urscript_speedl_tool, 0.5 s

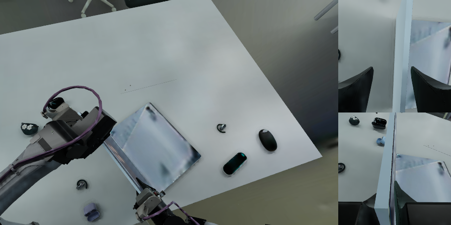R -93 709 125, -68 -3 74, 73 -18 66, 6. L -235 665 254, -28 79 55, 71 -21 67, 56. Camera 895, 1 88 47, 100 -1 0

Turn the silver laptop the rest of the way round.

speedl(in_tool([0.000, 0.000, 0.000, 0.00, 0.00, 0.00]), a=5) # right
rq_move(255) # right
speedl(in_tool([0.064, 0.023, -0.065, -0.28, -0.50, -0.10]), a=5) # left
rq_move(90) # left
